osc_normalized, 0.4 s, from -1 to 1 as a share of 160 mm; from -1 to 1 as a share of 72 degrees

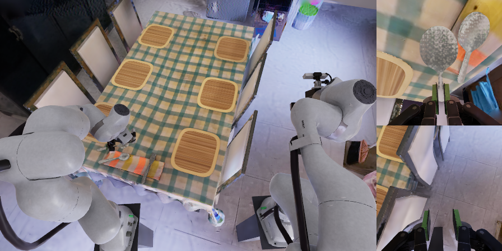R 347 -440 389, 48 0 -88, 0 -100 0, 39. L 364 457 82, -6 44 -90, -99 -16 -1, 11. Camera -157 43 1134, 51 -2 -86, -5 -100 -1

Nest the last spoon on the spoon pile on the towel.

[0.000, 0.000, 0.000, 0.000, 0.000, 0.000, 0.10, 0.000, 0.000, 0.000, 0.000, 0.000, 0.000, 1.00]
